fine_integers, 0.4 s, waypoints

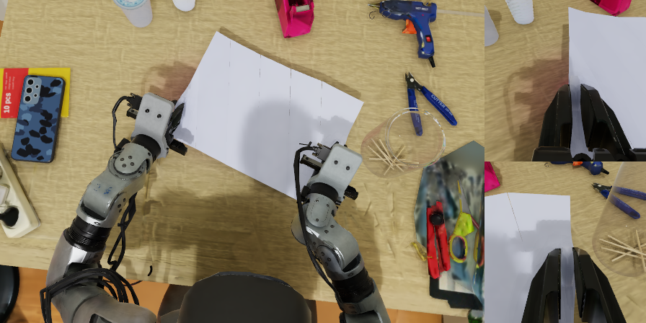R 320 -140 79, 84 -28 -47, -32 -95 0, 9. L 355 160 83, 82 -27 -51, -31 -95 1, 8. Camera 149 32 844, 16 0 -99, 14 -99 2
32034,-14028,7868,25241,-4249,15179,876,35519,15958,8269,25610,-3930,14620,850

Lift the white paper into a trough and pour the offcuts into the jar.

31690,-13800,5597,25373,-4277,14959,0,35367,16351,5704,25819,-4121,14188,0
